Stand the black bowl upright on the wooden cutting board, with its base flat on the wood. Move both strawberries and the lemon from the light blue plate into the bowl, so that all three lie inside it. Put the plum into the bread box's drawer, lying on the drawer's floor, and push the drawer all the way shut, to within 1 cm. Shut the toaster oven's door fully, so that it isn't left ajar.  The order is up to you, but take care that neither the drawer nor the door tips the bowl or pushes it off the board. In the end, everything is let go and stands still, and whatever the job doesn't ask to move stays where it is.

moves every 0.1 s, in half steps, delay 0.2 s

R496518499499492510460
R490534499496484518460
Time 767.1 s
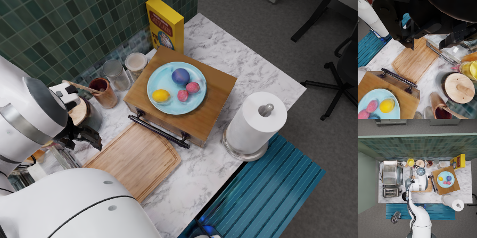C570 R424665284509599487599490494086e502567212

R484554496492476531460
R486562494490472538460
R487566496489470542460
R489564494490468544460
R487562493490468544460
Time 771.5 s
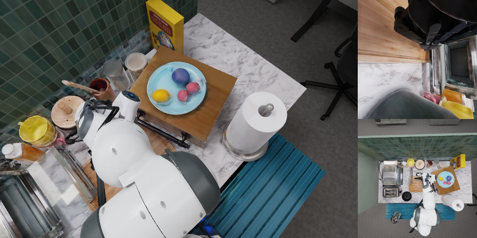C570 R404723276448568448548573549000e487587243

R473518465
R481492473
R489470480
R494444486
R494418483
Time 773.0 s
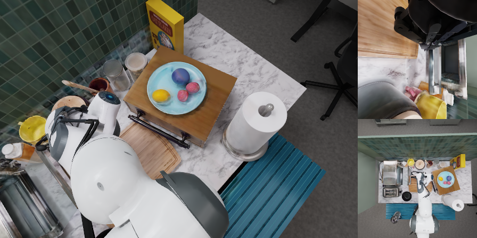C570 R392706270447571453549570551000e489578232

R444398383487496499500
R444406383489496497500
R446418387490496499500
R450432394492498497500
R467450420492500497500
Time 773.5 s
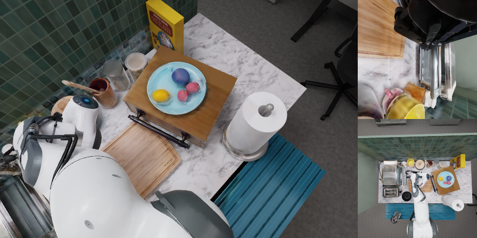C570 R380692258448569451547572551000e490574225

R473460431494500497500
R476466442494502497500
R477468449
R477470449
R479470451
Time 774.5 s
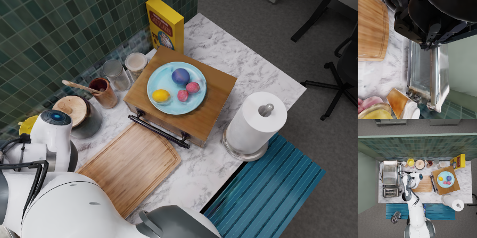C570 R369686243449569449547572550000e489573220

R486478466
R489478469
R491478472
R491478472
R491478472
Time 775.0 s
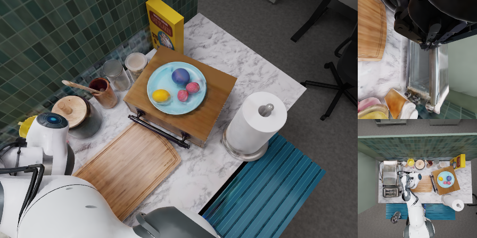C570 R368686241449569449547572550000e489573219

R491478472
R491478472
R491478472
R491478472
R508478489
R525478506
R551482520496502499540
R575484529496500499540
R585490519494512489540
R586496507493524479533
R581500484493534470525
R576502471496540465516
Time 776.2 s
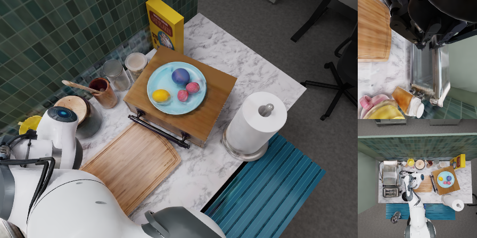C570 R373686247447569450551572547025e491572219

R576508466498542462507
R576512460498544459500
R575514459500544458500
R576516460500546458500
R575516461500546460500
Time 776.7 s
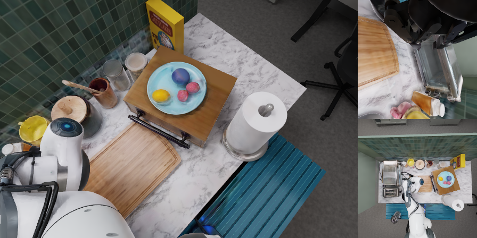C570 R382688244450577460573562529046e498568211

R575518464500546460500
R576518466500546460500
R575520467500546460500
R573520469500548460500
R573520469501548462500
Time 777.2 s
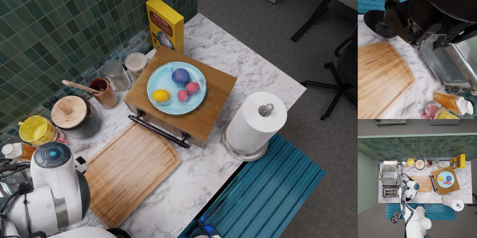C570 R390692237460587470590543505046e504565203

R572520470501548462500
R572520470501548462500
R572520473501548462500
R573520474501548462500
R576520474501546459500
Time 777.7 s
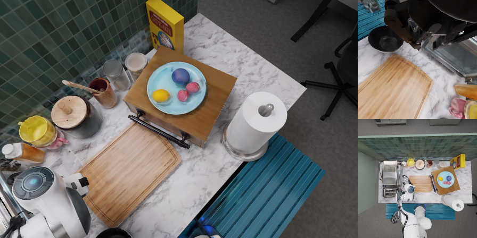C570 R398696231473594477595522479046e507564198

R581520476500546458500
R581520476498548456500
R581522478497548458500
R578524481500548458500
R575528481500548458500
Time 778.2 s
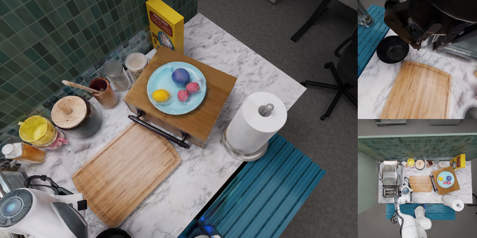C570 R406700225488598481588502453046e508564196

R569532481500542460500
R562534483498536465500
R554532488498530467500
R548528494498526473500
R540518500498518479500
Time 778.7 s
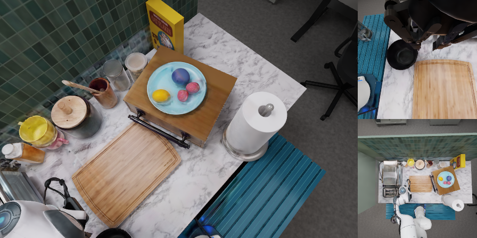C570 R414705219502598481572485432046e506564196

R534514503500514480500
R534512503500514480500
R533512501500514480500
R534514500500514480500
R534514500500514480500
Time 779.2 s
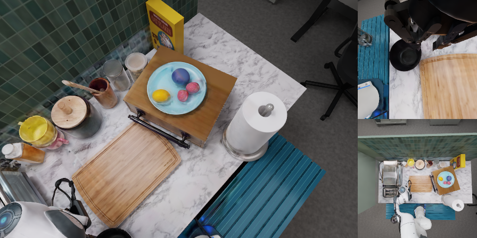C570 R417709217507598479564479426046e504565198

R531510503500510483500
R528506506501508484500
R525502508501504487500
R524500510501504487500
R524498510500502489500
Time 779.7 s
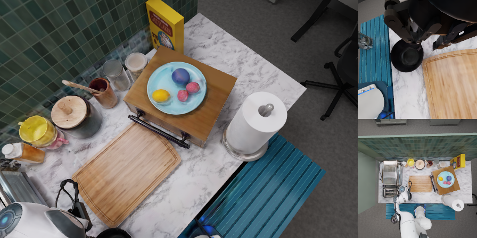C570 R419711216510597478559476422046e502565199

R524498510501502490500
R520498508500502492500
R513500504500502494500
R507500501
hold
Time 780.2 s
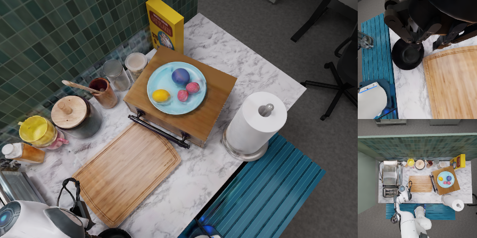C570 R421711217514597478557474422046e501565200

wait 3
R503516497
R507534493
R510548490
R508554491
R506552494
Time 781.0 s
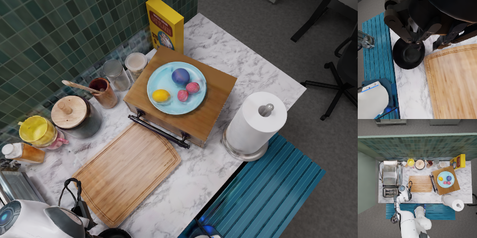C570 R423712216516596477556472422046e500566201

R504546496
R501534499504500504500
R501528499506500506500
R500526500506500506500
R503526500506500506500
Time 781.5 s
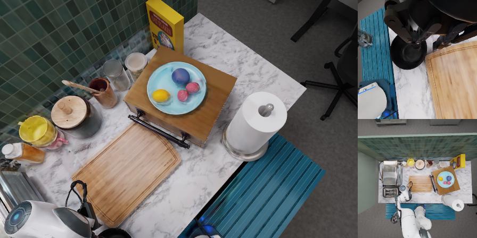C570 R424719214517596476556471422046e497567204

R503528500504500504500
R503526500504500504500
R500522500504500504500
R499516501504500504500
R499512501506500506500
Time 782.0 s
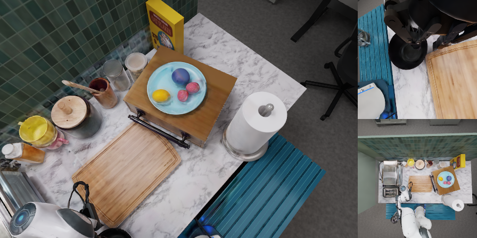C570 R425722214517596477556471422046e496567205

R496510501504500507500
R496508501504500507500
R500506500
hold
hold
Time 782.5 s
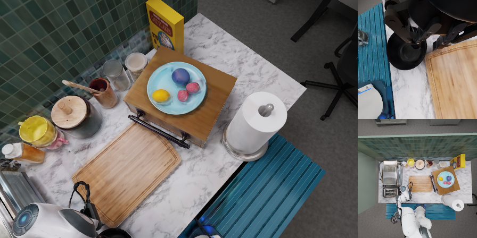C570 R425724214516596478556473422046e495568206

hold
R501494501
R501494501
R501494501
R501496499
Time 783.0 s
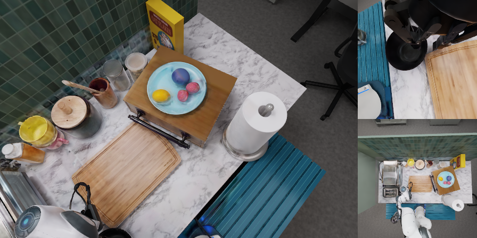C570 R425725214515597479557474422046e495568206

R501498499
R501498496
hold
hold
hold
